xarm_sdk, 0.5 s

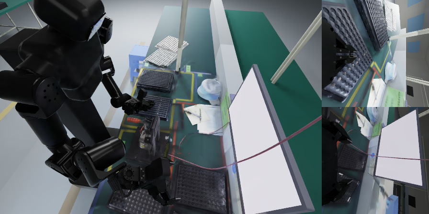R 468 -326 314, 79 23 -57, 27 -96 -2, 107. L 254 248 37, 56 67 -48, 76 -64 -1, 8. Camera 426 -473 913, -10 62 -78, 99 16 1
right.set_servo_cartesian([468.2, -325.9, 313.5, -178.1, -55.4, 14.2])
right.set_gripper_position(850)
left.set_servo_cartesian([254.4, 248.0, 37.0, -179.4, -61.5, 49.4])
left.set_gripper_position(67)

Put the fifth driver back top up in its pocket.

left.set_servo_cartesian([281.9, 269.8, 44.2, -179.7, -41.3, 49.3])
left.set_gripper_position(51)
